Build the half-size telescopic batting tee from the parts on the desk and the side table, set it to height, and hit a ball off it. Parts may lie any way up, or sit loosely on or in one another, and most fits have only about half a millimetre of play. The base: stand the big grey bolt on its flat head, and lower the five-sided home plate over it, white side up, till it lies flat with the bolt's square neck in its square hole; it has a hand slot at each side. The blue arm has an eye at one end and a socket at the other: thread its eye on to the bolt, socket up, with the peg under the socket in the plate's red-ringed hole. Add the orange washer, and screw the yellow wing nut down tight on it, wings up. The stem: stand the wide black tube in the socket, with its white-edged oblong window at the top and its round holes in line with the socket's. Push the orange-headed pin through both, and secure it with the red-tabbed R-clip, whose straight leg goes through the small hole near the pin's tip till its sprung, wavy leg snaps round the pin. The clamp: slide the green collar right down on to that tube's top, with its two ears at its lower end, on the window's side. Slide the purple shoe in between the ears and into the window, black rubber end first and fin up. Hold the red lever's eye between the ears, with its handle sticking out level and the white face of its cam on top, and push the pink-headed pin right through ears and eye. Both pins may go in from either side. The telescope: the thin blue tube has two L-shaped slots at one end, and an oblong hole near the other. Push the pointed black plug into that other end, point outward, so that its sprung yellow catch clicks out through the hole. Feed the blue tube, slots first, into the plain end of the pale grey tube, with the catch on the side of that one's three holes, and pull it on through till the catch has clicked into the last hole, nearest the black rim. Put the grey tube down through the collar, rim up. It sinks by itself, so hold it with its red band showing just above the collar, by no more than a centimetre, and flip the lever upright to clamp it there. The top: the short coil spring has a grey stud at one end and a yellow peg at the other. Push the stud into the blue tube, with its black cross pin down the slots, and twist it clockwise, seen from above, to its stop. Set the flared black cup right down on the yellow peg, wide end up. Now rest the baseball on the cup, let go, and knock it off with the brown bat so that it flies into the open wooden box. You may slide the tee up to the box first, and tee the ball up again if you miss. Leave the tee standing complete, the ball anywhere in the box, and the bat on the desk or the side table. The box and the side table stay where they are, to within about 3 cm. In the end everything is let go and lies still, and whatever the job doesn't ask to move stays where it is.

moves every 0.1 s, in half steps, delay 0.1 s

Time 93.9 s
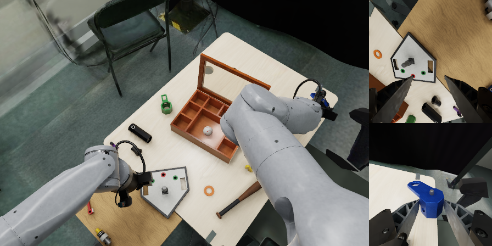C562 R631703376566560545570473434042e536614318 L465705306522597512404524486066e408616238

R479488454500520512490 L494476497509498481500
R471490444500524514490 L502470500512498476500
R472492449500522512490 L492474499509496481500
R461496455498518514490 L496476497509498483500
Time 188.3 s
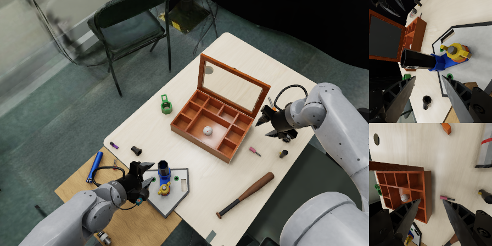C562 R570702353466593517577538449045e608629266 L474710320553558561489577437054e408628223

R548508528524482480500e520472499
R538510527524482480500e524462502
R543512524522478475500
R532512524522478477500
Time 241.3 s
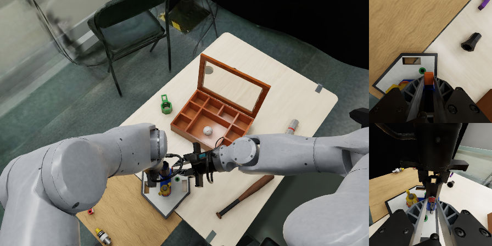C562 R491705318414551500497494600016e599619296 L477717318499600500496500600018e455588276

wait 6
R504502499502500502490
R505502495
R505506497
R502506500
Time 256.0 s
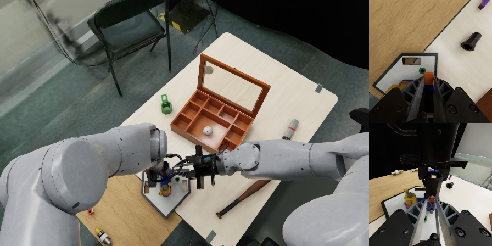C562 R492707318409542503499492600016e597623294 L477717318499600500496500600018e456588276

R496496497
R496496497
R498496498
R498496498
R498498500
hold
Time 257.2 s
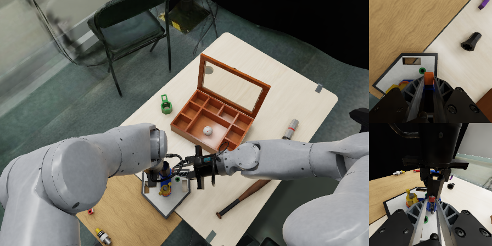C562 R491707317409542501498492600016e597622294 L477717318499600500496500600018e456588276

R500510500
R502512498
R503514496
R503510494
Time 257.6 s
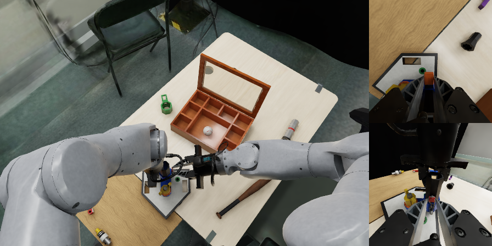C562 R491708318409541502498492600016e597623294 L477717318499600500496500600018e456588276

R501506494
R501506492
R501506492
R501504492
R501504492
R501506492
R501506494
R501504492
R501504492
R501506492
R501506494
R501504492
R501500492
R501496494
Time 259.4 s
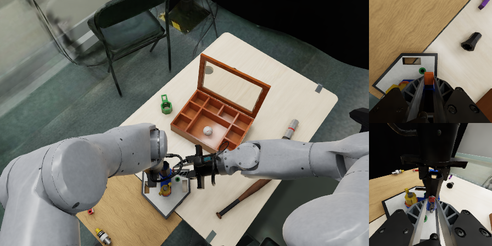C562 R492707318409542502498492600016e597622294 L477717318499600500496500600018e456588276

R498496498
R497496504
R497496504
R497496504
R497496504
R497496504
R497496504
R498496502
R498496502
R498496502
R498496502
R497496504
R497494504
R498494502
R498494502
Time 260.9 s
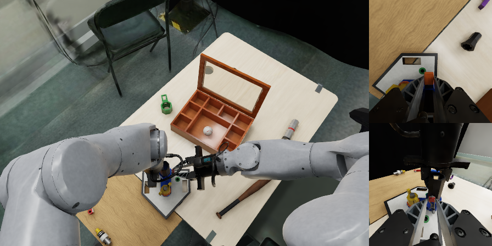C562 R492707317409542501497493600016e598622294 L477717318499600500496500600018e456588276

R499496504
R501498504
R499498504
R499498506
R499498506
R499498504
R499498504
R499496504
R499496506
R499498506
R499498506
R499498506
R499496508500500502490
R499496508
R499496508
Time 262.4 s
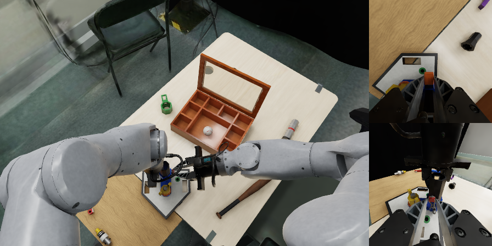C562 R492707316409542500497494600016e598622294 L477717318499600500496500600018e456588276

R499496506
R499496506
R497496506
R499498504
hold
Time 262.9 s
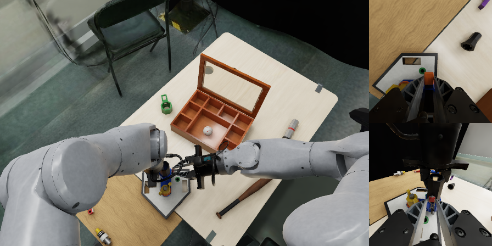C562 R491706317409542500497493600016e597622295 L477717318499600500496500600018e456588276

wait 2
R500502500
R500504500502500498490
R498506498
R498508498
R499508496
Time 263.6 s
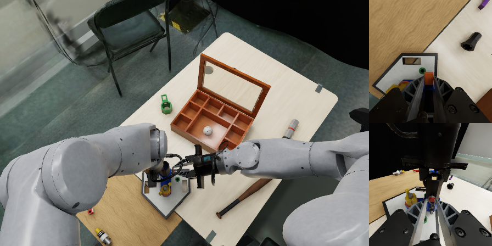C562 R491707318409542501497492600016e597622295 L477717318499600500496500600018e456588276

R501510496
R501508496
R501510496
R501508496
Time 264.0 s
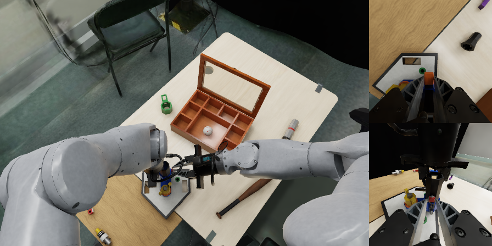C562 R491707318409542501498492600016e597623295 L477717318499600500496500600018e456588276

R503508496
R503506494
R503506494
R503506494
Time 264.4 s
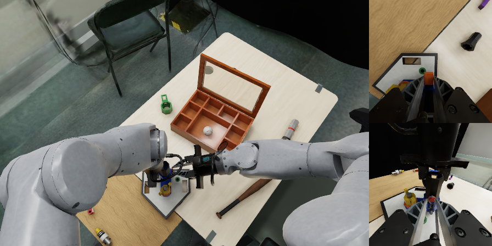C562 R491708318409542501498492600016e597623295 L477717318499600500496500600018e456588276

R503506494
R503506494
R503504496
R503504496
R503504496
R503504496
R503504496
R503504496
R501504496
R501504496
R501502496
R501502496
R501502496
R501502496
R501494496
R501488496
R500488498
R498492498
R496494499
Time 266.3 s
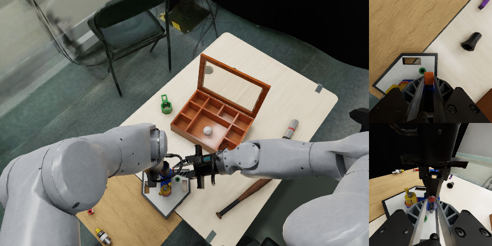C562 R492707318410543501498492600016e597622295 L477717318499600500496500600018e456588276

R496494499
R496494499
R496494499
R496494499
R496494499
R496496499
R496496499
R496496499
R496496499
R496496499
R498496500
hold
R499500504
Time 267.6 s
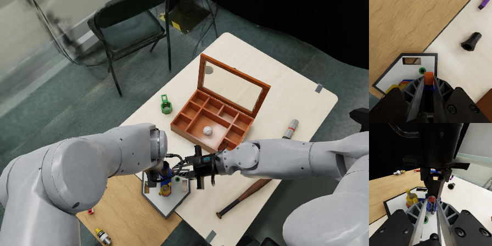C562 R491707317409542500497493600016e597622295 L477717318499600500496500600018e456588276

R501500508
R501500506
R501500508
R501498508
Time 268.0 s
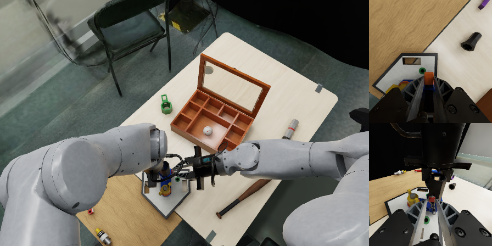C562 R491707316409542500496493600016e597622295 L477717318499600500496500600018e456588276

R503496509
R505494507
R507494507
R505494507502502502490
R505496509
R503500509
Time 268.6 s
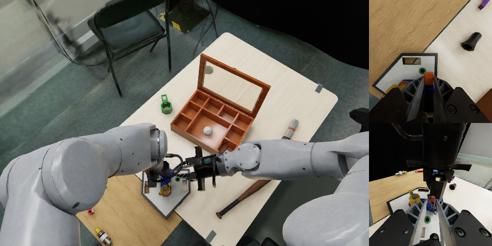C562 R492706316409542499496493600016e598622294 L477717318499600500496500600018e456588276

R502502511
R502500511
R501498508
R501498508
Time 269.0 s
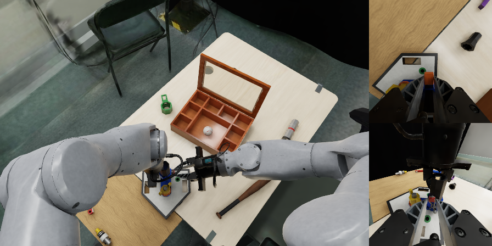C562 R492706316409542499496493600016e598622294 L477717318499600500496500600018e456588276

R500498510
R500496510
R500496510
R500498510
R500498510
R500496510
R498496510
R498498510
R500496510
R500496512
R500496514
R499496518
R501496520
R499494518
R497494516
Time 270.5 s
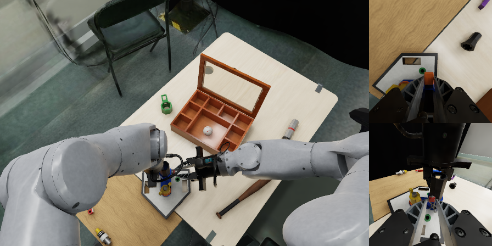C562 R493707316409542499496493600016e598622294 L477717318499600500496500600018e456588276

R498494514
R498494514
R500494514
R500494514
R498494514
R498494514
R498494514
R498494514
R498494514
R500496510
R501498506
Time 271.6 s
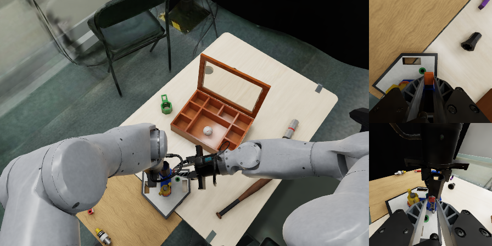C562 R492706317409542500496493600016e598622294 L477717318499600500496500600018e456588276

R501498504
R501498504
R501500504
R499500504
R499498504
hold
hold
R498500500
R498500498
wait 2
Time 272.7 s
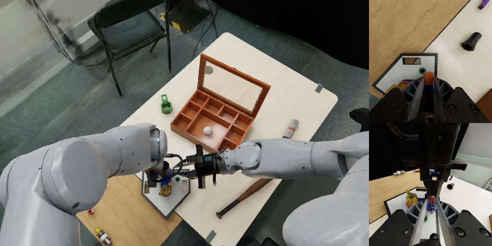C562 R492706318409541501497492600016e598622295 L477717318499600500496500600018e456588276

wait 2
R501502496
R501504494
R501504494
R501502496
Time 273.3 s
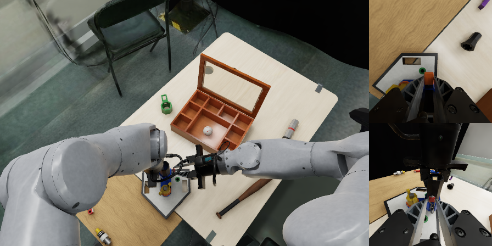C562 R492706317409541501497492600016e598622294 L477717318499600500496500600018e456588276

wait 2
R498502498
R498504500
R498504500
R500506500
R500506500
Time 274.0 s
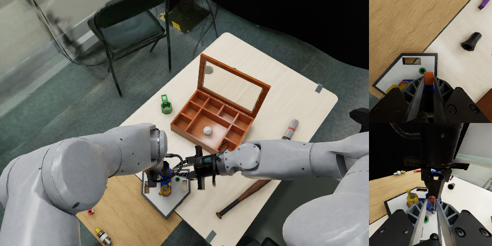C562 R492707317409541501497492600016e598622294 L477717318499600500496500600018e456588276

R502506500
R500506500
R500508500
R502508500
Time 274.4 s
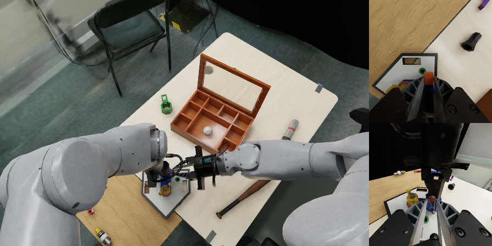C562 R492707317409541500497492600016e597623294 L477717318499600500496500600018e456588276

R502508500
R502508500
R502508500
R504506501
R504506501
R504508501
R504508501
R504506501
R504506501
R504508501
R504508501
R504506501
R504506501500500500490
R506506501502500502490
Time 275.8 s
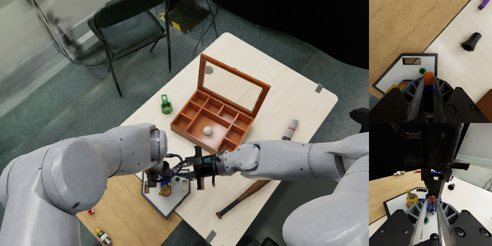C562 R491707317408540501497492600016e597623294 L477717318499600500496500600018e456588276

R506506499503500505490
R504502499503500505490
R502504500501500504490
R502504500503500507490
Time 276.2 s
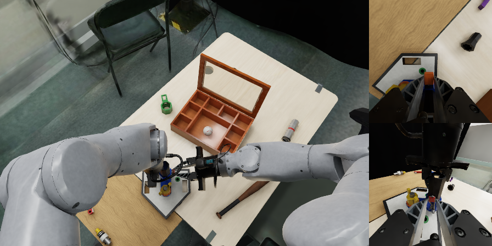C562 R492707317407537501497490599016e597624294 L477717318499600500496500600018e456588276

R502504500
R502504500
hold
hold
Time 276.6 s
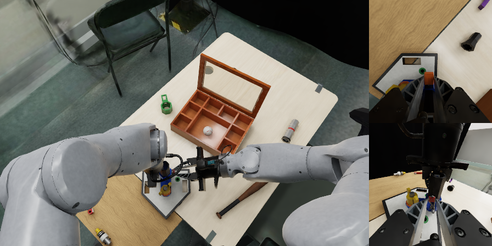C562 R492708317406535501497489599016e596625294 L477717318499600500496500600018e456588276

R502504500
R502506500
R500508500
R500510500
R500508500
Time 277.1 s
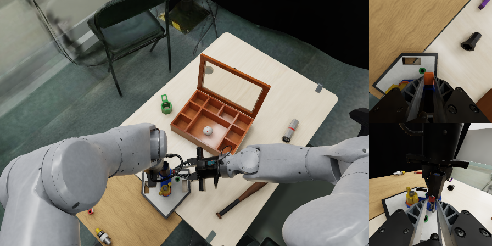C562 R492709317406535501497489599016e596626293 L477717318499600500496500600018e456588276

R502508500
R502510500
R502510502
R500510502
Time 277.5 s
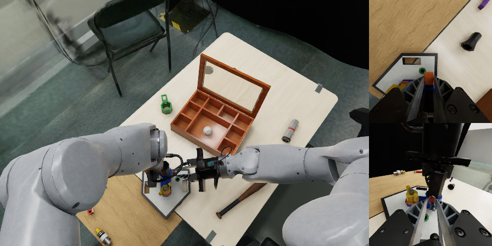C562 R492710317406535501497489599016e595627293 L477717318499600500496500600018e456588276

R500508500
R500504500
hold
hold
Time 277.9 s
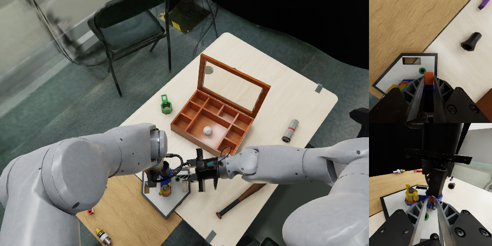C562 R492711317406535501497489599016e594627293 L477717318499600500496500600018e456588276

hold
R502502500500502498514
R502502500500502498514
R502500500498500500511
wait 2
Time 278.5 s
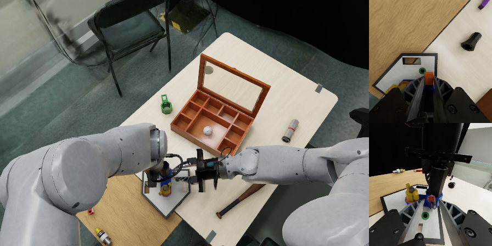C562 R492711317406535502498489599028e595627293 L477717318499600500496500600018e456588276

hold
hold
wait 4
L500500500500500500514
L500500500500500500512
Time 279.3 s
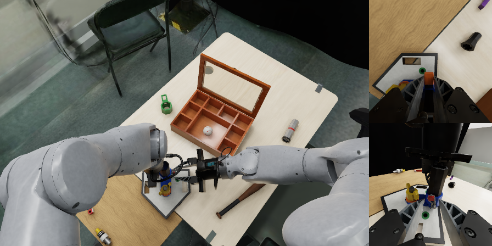C562 R492711317406535502498489599028e595627293 L477717318499600500496500600019e456588276

L500500500500500500509
hold
hold
hold
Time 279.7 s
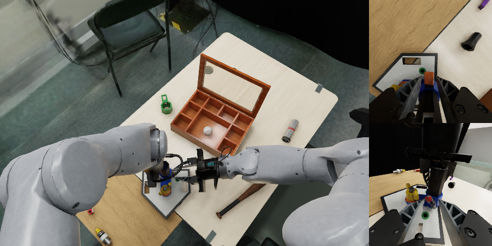C562 R492711317406535502498489599028e595627293 L477717318499600500496500600029e455588276

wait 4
R514496498 L500484500
R529490499 L500470500
R546486504499506496540 L489446502505498497500
R552486505495512493540 L478434498507494493500
R538492502495510495535 L480452501505496495500
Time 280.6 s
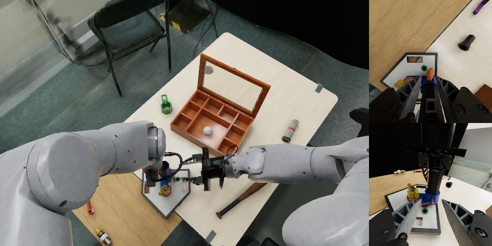C562 R498708318407536504500490599051e598623293 L476710317501600501495499600029e453582276

R519498505493514493516 L470460495508492491500
R508500512491520490506 L460456487515488486500
R506498511491520492500 L445450487515486486500
R506500511491522492500 L448450485515486484500
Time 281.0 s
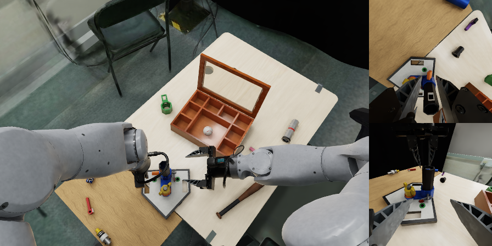C562 R502707320410541513512495599077e602619292 L470701316508599509488492599029e443572271

R506502511490524490500 L446448485515484484500
R505500509490522490500 L444450482515484486500e449448455
R504498511491520490500 L446450485515486486500e454452451
R504498513490522490500 L444450484515486486500
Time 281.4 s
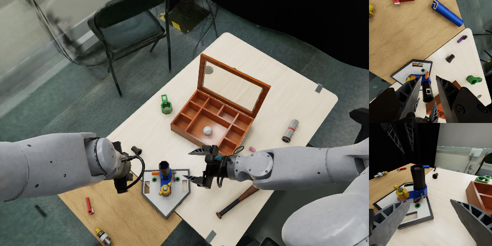C562 R502707324416548525528500596077e604616292 L460691313517596521477484596029e430562262

R504498511489522492500 L444452486515484484500
R502498514491520492500 L446452485515484484500
R501500518491522490500 L444450484517484485500
R499498520491522490500 L447450487517486485500
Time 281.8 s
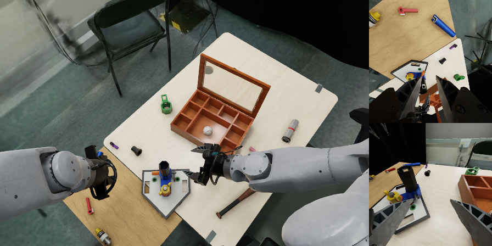C562 R503707327424555535544504590077e604615292 L450682310525591533466477591029e420556250

R492496525491522492500 L446452485515486484500
R488496534491522492500 L444450486517484485500
R484494536491520492500 L445452487516484487500e471482432
R483494540491520492500 L447452487515484484500e475484433
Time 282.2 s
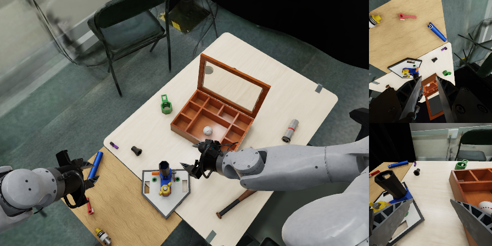C562 R503708333435563542559506581077e603616292 L440672307531583546454471584029e411552236

R480494543491522492500 L446450485515484484500
R481492541493522495500 L446452485515486486500
R476492545493522495500 L448450485517486485500
R477496553491522492500 L445448487517484485500
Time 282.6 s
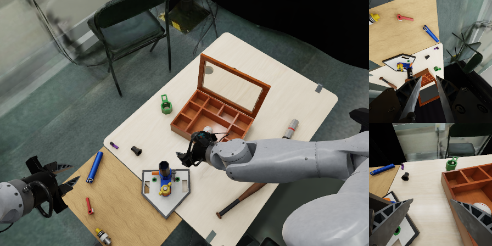C562 R501707342446569548571508570077e599620294 L430662304535574557443468576029e407550222

R472494554493520493500 L446452485515484484500
R471494560493522493500 L447450487517486485500
R469494562491522492500 L444450486517484485500
R467492563493522493500 L445452487515484486500
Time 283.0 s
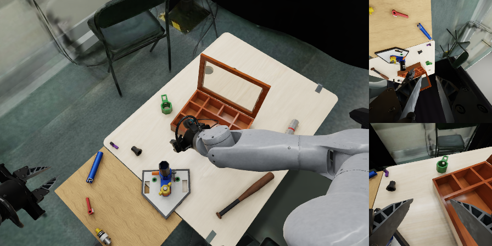C562 R497707353459576551582506557077e591626297 L419653301536563569432467566029e404551208

R465492565493522493500 L445450487516486487500
R463494565491522494500 L444448486517486485500
R465492563491522494500 L444452486517484485500
R467492561493522493500 L445450487517484485500
